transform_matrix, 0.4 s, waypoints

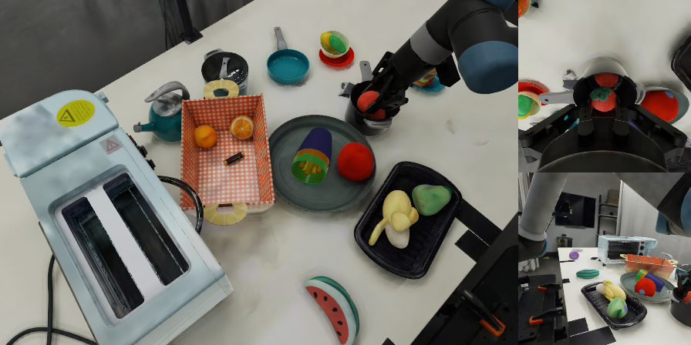R 625 -269 78, 25 29 -92, -76 65 0, 40. Camera 410 249 677, 35 -30 -89, -65 -76 0
matrix: -0.603 -0.756 0.254 0.625 -0.697 0.654 0.293 -0.269 -0.387 0.000 -0.922 0.078; gripper: 0.040

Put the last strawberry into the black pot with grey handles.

matrix: -0.601 -0.759 0.251 0.627 -0.699 0.651 0.296 -0.265 -0.388 0.002 -0.922 0.073; gripper: 0.000
